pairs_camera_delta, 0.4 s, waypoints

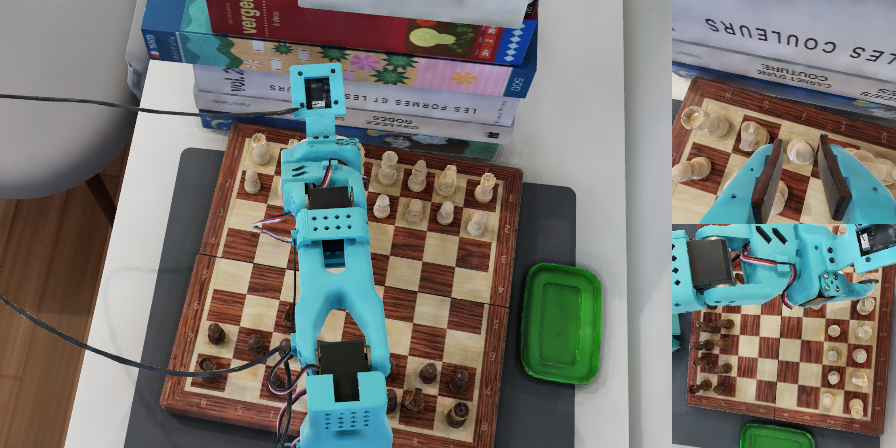R -3 -72 841, -6 -37 93, 100 -6 4, 15. Camera 831, 2 -39 -92

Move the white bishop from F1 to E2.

position x=+0 y=+7 z=+13 rotation rx=-0.2 ry=+0.0 rz=+0.0 grip=-1
